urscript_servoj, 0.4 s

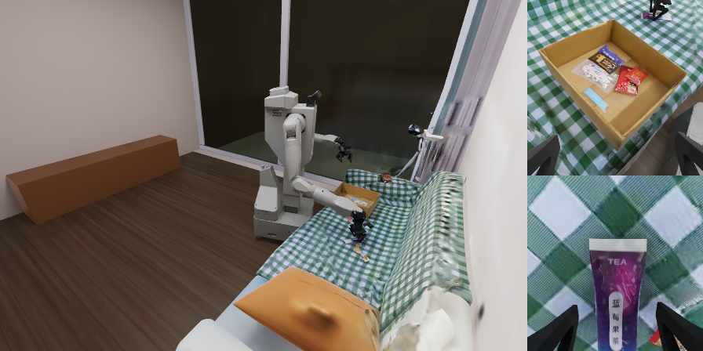R joints -10 -23 -5 63 46 -41 65, 544 -478 19, 12 7 -99, 50 -87 0, 62. L joints -16 48 -3 -122 24 34 47, 427 193 322, 33 -75 -57, -88 -46 9, 89. Torso joints -508. Base. Camera 314 -1975 1154, -26 86 -43, 96 29 0
servoj([-0.1774, -0.3971, -0.0932, 1.1050, 0.7993, -0.7156, 1.1404]) # right
rq_move(79) # right
servoj([-0.2774, 0.8374, -0.0449, -2.1212, 0.4108, 0.5902, 0.8152]) # left
rq_move(3) # left
set_torso([-0.508])
set_base([0.000, 0.000, 0.0000])

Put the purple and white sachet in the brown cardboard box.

servoj([-0.1949, -0.3809, -0.1000, 1.0721, 0.7928, -0.6962, 1.1195]) # right
rq_move(94) # right
set_base([0.000, 0.000, -0.0004])
